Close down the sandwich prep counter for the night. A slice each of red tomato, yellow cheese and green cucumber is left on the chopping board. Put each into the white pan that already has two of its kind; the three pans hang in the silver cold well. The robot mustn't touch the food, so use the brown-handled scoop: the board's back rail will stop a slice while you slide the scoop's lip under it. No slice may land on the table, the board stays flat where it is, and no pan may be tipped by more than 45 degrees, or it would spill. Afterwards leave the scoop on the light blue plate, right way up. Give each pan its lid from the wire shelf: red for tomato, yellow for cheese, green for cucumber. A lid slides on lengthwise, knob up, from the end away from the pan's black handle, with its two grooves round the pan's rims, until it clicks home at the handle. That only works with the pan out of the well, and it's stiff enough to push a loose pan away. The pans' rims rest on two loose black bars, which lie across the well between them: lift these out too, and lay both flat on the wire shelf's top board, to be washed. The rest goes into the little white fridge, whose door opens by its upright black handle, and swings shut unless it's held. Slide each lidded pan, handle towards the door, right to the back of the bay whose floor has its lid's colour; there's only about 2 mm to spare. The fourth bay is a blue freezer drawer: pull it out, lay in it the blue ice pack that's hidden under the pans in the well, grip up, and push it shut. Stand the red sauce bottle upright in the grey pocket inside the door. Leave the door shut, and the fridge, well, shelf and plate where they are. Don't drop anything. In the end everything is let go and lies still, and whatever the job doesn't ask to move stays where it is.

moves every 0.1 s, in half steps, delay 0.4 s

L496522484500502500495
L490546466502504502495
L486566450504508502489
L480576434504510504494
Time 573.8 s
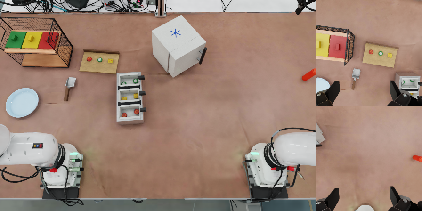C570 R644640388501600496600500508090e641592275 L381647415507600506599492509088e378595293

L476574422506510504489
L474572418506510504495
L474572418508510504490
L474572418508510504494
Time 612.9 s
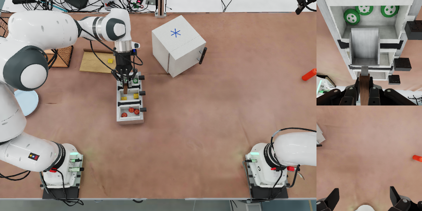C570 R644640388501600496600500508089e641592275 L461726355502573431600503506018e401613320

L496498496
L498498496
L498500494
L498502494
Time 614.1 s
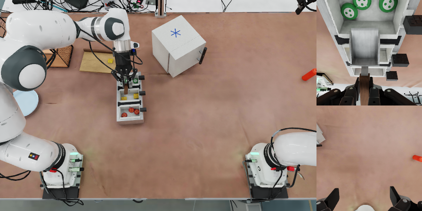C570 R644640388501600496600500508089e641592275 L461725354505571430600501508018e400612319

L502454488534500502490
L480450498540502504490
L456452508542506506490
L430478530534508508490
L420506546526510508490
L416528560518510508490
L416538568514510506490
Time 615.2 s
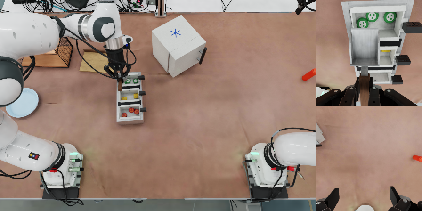C570 R644640388501600496600500508089e641592275 L453718359504586450600498505018e394601305

L428538574512514506490
L428536576512514506490
L428538576512514506490
L430540576512514506490
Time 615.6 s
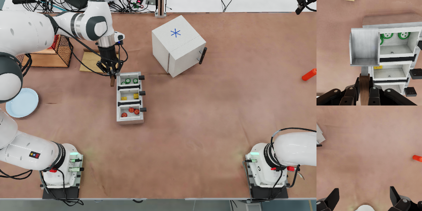C570 R644640388501600496600500508089e641592275 L443722367502589454600498501018e392602307

L436552572510512506490
L444564568508512506490
L458576554506510506490
L472578544504508508490
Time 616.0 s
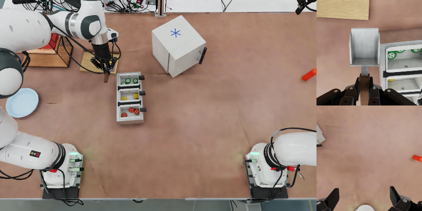C570 R644640388501600496600500508089e641592275 L433727376501591460600498497018e391603309

L480572536502508508490
L486552530502508508490
L488542528502506506490
L488534528502506506490
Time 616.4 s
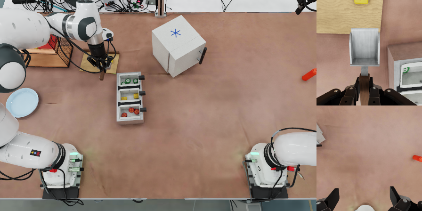C570 R644640388501600496600500508089e641592275 L426734383500593463600498494018e390605313

L488532528502506506490
L488532526502506508490
L488532526502506508490
L488532526502506508490
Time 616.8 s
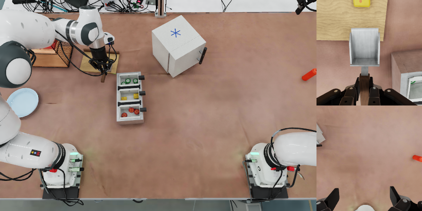C570 R644640388501600496600500508089e641592275 L425742383500593463600498494018e391608317

L488532526502506508490
L488530526502506508490
L488524526502506508490
L488520526502506508490
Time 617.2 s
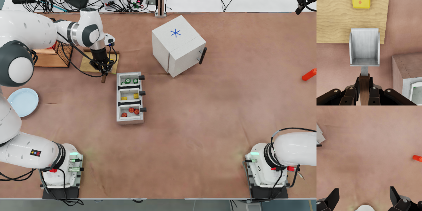C570 R644640388501600496600500508089e641592275 L425744384500593464600498493018e391609319

L488514526502506508490
L488512526502506508490
L488512526502506508490
L488512524502506508490
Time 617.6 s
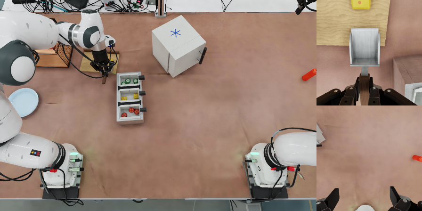C570 R644640388501600496600500508089e641592275 L425747384500593464600498493018e391610320

L492512520500504506490
L498510512
L500506504
hold
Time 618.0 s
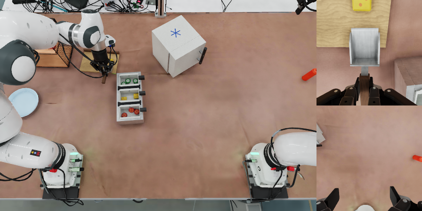C570 R644640388501600496600500508089e641592275 L425747385498593464600499492018e392611320

L500494496
L498492496
L498492496
L496494496
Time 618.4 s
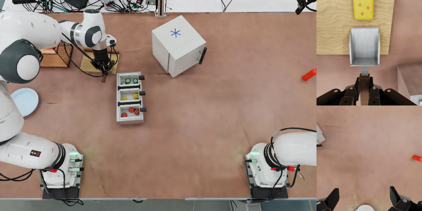C570 R644640388501600496600500508089e641592275 L424749388496594465600501490018e393613322

L498496496
L498496496
L498496496
L498496496
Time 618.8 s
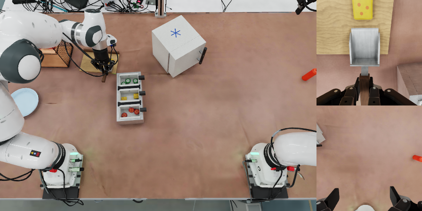C570 R644640388501600496600500508089e641592275 L424749388496593464600501490018e393613323

L498502498496500500490
L496510500490500500490
L496512502490500500490
L500514508494500500490
L504516512
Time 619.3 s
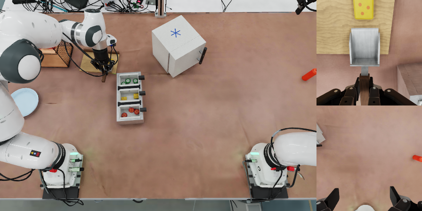C570 R644640388501600496600500508089e641592275 L424749388496593464600501491018e393613323

L504516510
L506514522
L506514536
L508514546496500498490
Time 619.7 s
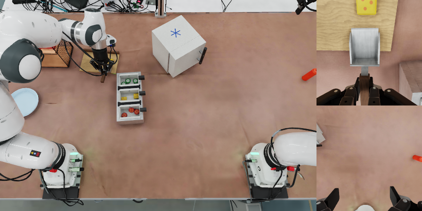C570 R644640388501600496600500508089e641592275 L423749386495592461600502491018e393613323

L508514552
L506514554
L506514556
L506514556
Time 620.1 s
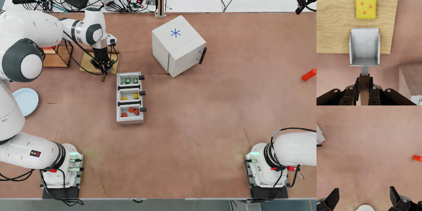C570 R644640388501600496600500508089e641592275 L423749388495592461600502491018e393615325

L508514554496502498490
L506512542
L506514538
L506514536
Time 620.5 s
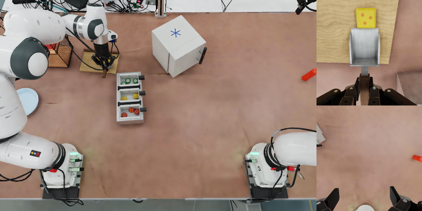C570 R644640388501600496600500508089e641592275 L424749395495591460600502492018e394619329

L504512534
L504510528
L502510526502504498490
L502510524
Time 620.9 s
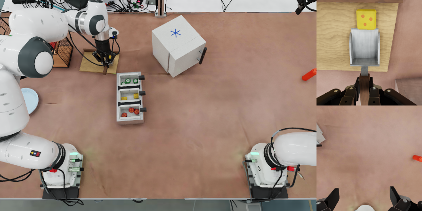C570 R644640388501600496600500508089e641592275 L425749400495591459600502492018e395623332

L504510526
L504510526
L504512524
L504512518
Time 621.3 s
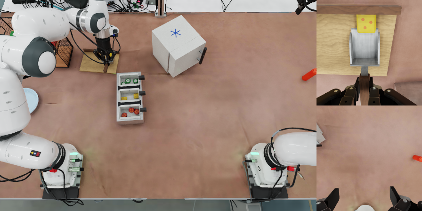C570 R644640388501600496600500508089e641592275 L425749404494591459600503492018e395626334

L502514512
L502512508
L502510508
L502508506
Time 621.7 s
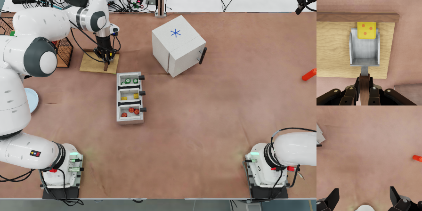C570 R644640388501600496600500508089e641592275 L425749406494591460600503492018e395627335

L502508506
L500510504
L502510502
L502508502
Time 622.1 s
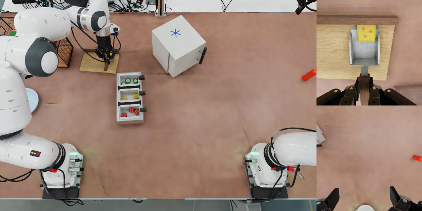C570 R644640388501600496600500508089e641592275 L425750407494591460600503491018e396628335

L502508502
L502508502
L502508502
L502506502
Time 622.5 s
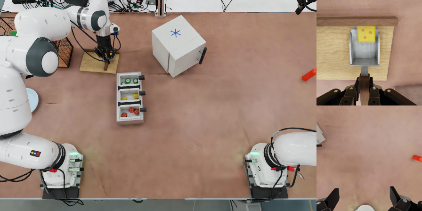C570 R644640388501600496600500508089e641592275 L425750407494591459599502490018e396628336

L502504502
L502502504
L502500504
hold
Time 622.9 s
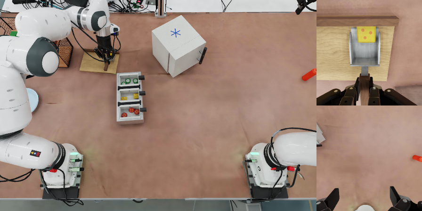C570 R644640388501600496600500508089e641592275 L425750407494591459599502490018e396629336

L502496500
L502494498
L502494498
L502494496
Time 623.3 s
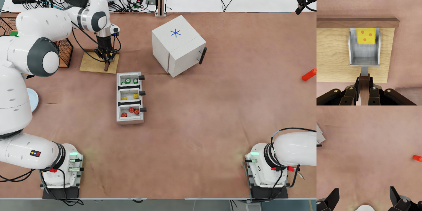C570 R644640388501600496600500508089e641592275 L425751407494591459600502490018e396629336

L500494496
L500480488516500496490
L500466480532500496490
L496444460536500496490
L494416444534500496490
L488394428524498500490
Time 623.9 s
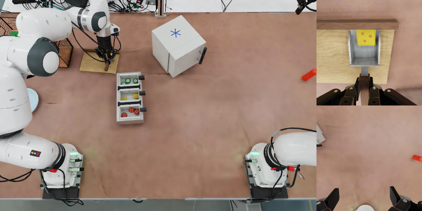C570 R644640388501600496600500508089e641592275 L426752408495592460600502490018e395628336

L480390416516498502490
L482404406510496504490
L486418404508496504490
L500436398506494502490
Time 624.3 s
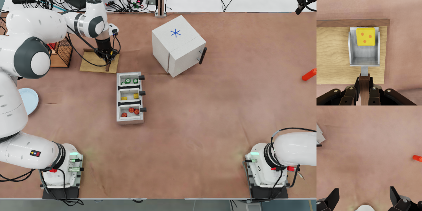C570 R644640388501600496600500508089e641592275 L427748407498597474599499490018e394619328

L510448396504492502490
L522462392502490502490
L532472390500488500490
L540480392500488500490
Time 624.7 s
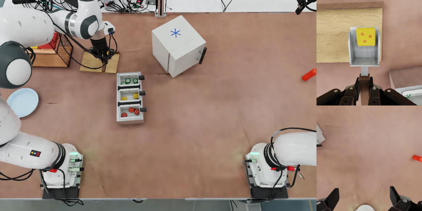C570 R644640388501600496600500508089e641592275 L427734397498598479599500489018e391607315

L544484392498488498490
L544486394498486498490
L542484396498486498490
L542484396498486498490
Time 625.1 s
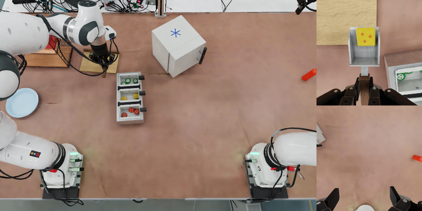C570 R644640388501600496600500508089e641592275 L430730385496598479600502490018e390601306

L542482396498486498490
L542482396498486498490
L540482398498486496490
L540482398498486496490
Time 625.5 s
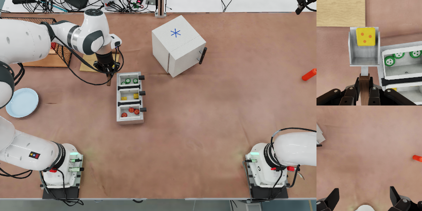C570 R644640388501600496600500508089e641592275 L438730372496597478600502493018e391598299

L538484400498486498490
L538484400498486498490
L540484400498486498490
L540484400498486498490
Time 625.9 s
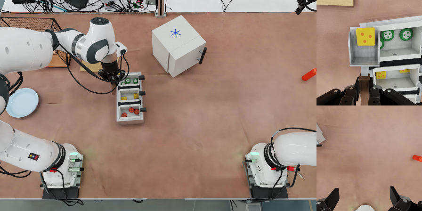C570 R644640388501600496600500508089e641592275 L445729359497597475600502496018e392596294

L538484400498486498490
L538484402498484498490
L538484402498484498490
L536486406496486498490
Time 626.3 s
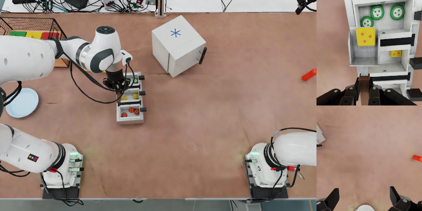C570 R644640388501600496600500508089e641592275 L453728347498596473600502499018e392595288

L532486414494486498490
L520488434494488498490
L508494458486488496490
L500500476478490496490
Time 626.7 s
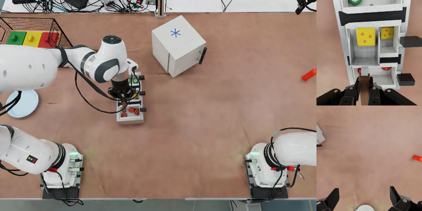C570 R644640388501600496600500508089e641592275 L460728334499596471600502503018e392594284

L494504488470492496490
L494506498464494496490
L500498508458494496490
L506490514454494496490
